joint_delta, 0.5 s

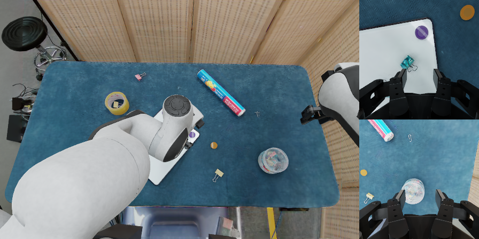R joints 11 -1 -28 -122 -1 120 -68, 513 -402 291, 0 0 -100, 13 -99 0, 50. L joints -30 15 4 -136 -4 151 -24, 461 23 89, 1 -2 -100, -69 -72 1, 45. Camera 245 5 861, 37 3 -93, 10 -99 1

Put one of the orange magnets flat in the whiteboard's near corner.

R500500500500500500500501 L441584497603518471396499
